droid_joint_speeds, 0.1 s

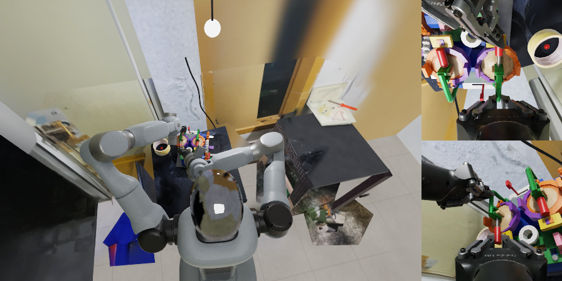R joints -164 -78 113 114 127 44 70, 492 157 171, 76 35 -54, -11 -76 -64, 12. L joints 106 68 -55 -103 15 -17 25, 589 146 190, 50 -8 -86, 14 99 -1, 10. Camera -173 16 1247, 54 -3 -84, -8 -100 -2

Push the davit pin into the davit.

[0.03, -0.03, -0.08, 0.03, -0.13, 0.15, 0.09, 1.00, 0.00, 0.00, -0.01, 0.00, 0.00, 0.00, -0.01, 1.00]
